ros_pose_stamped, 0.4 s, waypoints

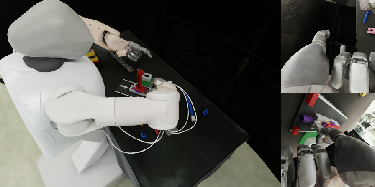R 451 -55 64, -23 44 -87, -89 -45 0, 10, tips -40 -88 195, -39 -103 193, -22 -78 97, -3 -80 91, 16 -85 80. L 521 46 226, 32 -94 -11, 45 25 -86, 51, tips -49 68 198, -47 129 199, -25 78 97, -3 80 93, 15 86 83. Camera -18 -594 950, 36 49 -79, 80 -61 -1
right_pose: {position: {x: 0.4507, y: -0.0547, z: 0.0637}, orientation: {x: -0.824, y: 0.505, z: 0.222, w: 0.133}}
right_gripper: {position: 0.0098}
right_thumb: {thumb_x: -0.0403, thumb_y: -0.0876, thumb_z: 0.1945}
right_index: {index_x: -0.0390, index_y: -0.1034, index_z: 0.1933}
right_middle: {middle_x: -0.0218, middle_y: -0.0783, middle_z: 0.0973}
right_ring: {ring_x: -0.0026, ring_y: -0.0796, ring_z: 0.0907}
right_little: {little_x: 0.0157, little_y: -0.0855, little_z: 0.0802}
left_pose: {position: {x: 0.5212, y: 0.0458, z: 0.2256}, orientation: {x: 0.076, y: 0.742, z: -0.606, w: 0.278}}
left_gripper: {position: 0.0510}
left_thumb: {thumb_x: -0.0491, thumb_y: 0.0675, thumb_z: 0.1981}
left_index: {index_x: -0.0474, index_y: 0.1291, index_z: 0.1987}
left_middle: {middle_x: -0.0246, middle_y: 0.0784, middle_z: 0.0975}
left_ring: {ring_x: -0.0029, ring_y: 0.0801, ring_z: 0.0934}
left_little: {little_x: 0.0150, little_y: 0.0855, little_z: 0.0829}

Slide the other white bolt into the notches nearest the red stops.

right_pose: {position: {x: 0.4496, y: -0.0526, z: 0.0608}, orientation: {x: -0.823, y: 0.506, z: 0.222, w: 0.135}}
right_gripper: {position: 0.0000}
right_thumb: {thumb_x: -0.0406, thumb_y: -0.0872, thumb_z: 0.1948}
right_index: {index_x: -0.0391, index_y: -0.1037, index_z: 0.1935}
left_pose: {position: {x: 0.5212, y: 0.0458, z: 0.2254}, orientation: {x: 0.076, y: 0.742, z: -0.606, w: 0.278}}
left_gripper: {position: 0.0533}
left_thumb: {thumb_x: -0.0489, thumb_y: 0.0679, thumb_z: 0.1980}
left_index: {index_x: -0.0472, index_y: 0.1287, index_z: 0.1986}
